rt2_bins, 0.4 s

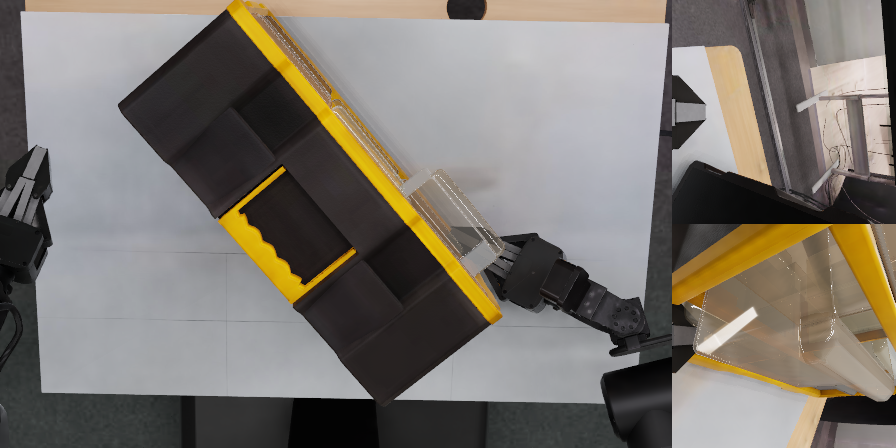R 261 -148 81, 33 83 -45, 87 -46 -20, 0. L 361 318 207, 78 -24 -58, -29 -96 0, 0. Camera 515 4 1173, -21 0 -98, 2 -100 0

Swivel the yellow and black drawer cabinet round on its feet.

0 85 160 128 131 104 117 255 129 125 120 128 126 121 255
